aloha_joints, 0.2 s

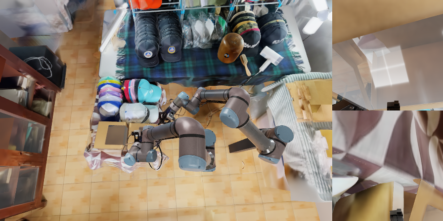R joints 143 -31 84 -163 -33 -66, 164 559 56, -55 66 -51, -76 -64 0, 0. L joints 175 -71 124 -123 -136 118, 94 642 130, 70 -32 -64, 41 91 -1, 0. Camera -180 516 1456, 31 -1 -95, -5 -100 0
[3.049, -1.234, 2.171, -2.145, -2.375, 2.066, 0.00, 2.494, -0.534, 1.461, -2.847, -0.581, -1.144, 0.00]

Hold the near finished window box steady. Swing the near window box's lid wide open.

[3.049, -1.234, 2.171, -2.145, -2.375, 2.066, 0.00, 2.491, -0.541, 1.473, -2.848, -0.576, -1.150, 0.00]
